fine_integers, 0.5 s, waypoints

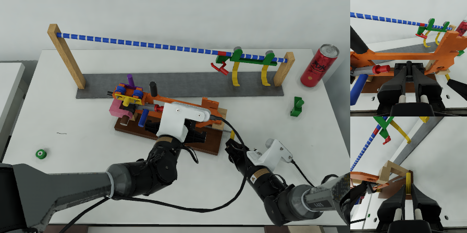R 281 -149 54, 82 30 -49, -17 -68 -71, 10. L 330 -12 129, 85 -23 -48, -25 -97 1, 13. Camera -4 -7 705, 50 2 -87, 1 -100 -1
28131,-14917,5433,-21762,6756,-10617,1047,32988,-1186,12890,25660,-3204,15282,1289

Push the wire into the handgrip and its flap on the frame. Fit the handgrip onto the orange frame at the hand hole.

28127,-14891,5440,-21781,6743,-10610,0,32972,-1082,12289,25773,-3346,15286,28
